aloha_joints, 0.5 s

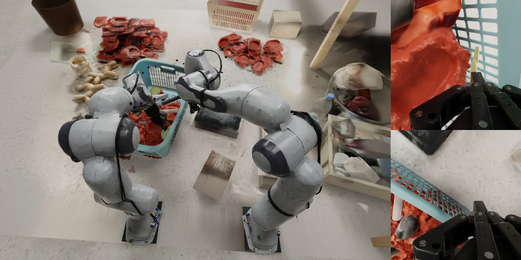R joints 31 8 7 -103 4 110 -79, 459 72 307, -7 5 -100, -91 -41 4, 0. L joints -8 1 12 -133 -27 110 -135, 422 230 185, -28 -43 -86, -39 -76 51, 1. Camera -199 13 1167, 53 4 -85, 6 -100 -1
[-0.145, 0.013, 0.207, -2.313, -0.469, 1.928, -2.356, 0.01, 0.536, 0.132, 0.129, -1.806, 0.075, 1.915, -1.374, 0.00]

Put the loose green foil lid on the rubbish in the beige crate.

[-0.114, -0.032, 0.237, -2.167, -0.418, 1.738, -2.396, 0.00, 0.536, 0.132, 0.129, -1.806, 0.075, 1.915, -1.374, 0.00]
